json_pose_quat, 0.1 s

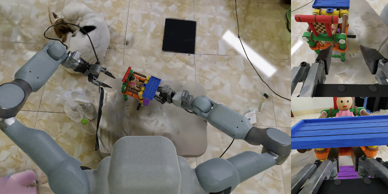R 467 -19 140, 39 88 -26, 91 -41 0, 20. L 477 153 220, -22 -76 -61, -95 30 -3, 51. Camera -4 -2 1285, 35 -1 -94, -1 -100 0
{"right": {"position": [0.467, -0.019, 0.140], "rotation": [0.332, -0.667, -0.432, -0.509], "gripper": 0.020}, "left": {"position": [0.477, 0.153, 0.220], "rotation": [0.348, 0.527, -0.726, 0.273], "gripper": 0.051}}

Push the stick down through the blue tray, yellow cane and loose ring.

{"right": {"position": [0.471, -0.013, 0.142], "rotation": [0.330, -0.666, -0.433, -0.510], "gripper": 0.010}, "left": {"position": [0.419, 0.170, 0.189], "rotation": [0.365, 0.532, -0.706, 0.291], "gripper": 0.042}}
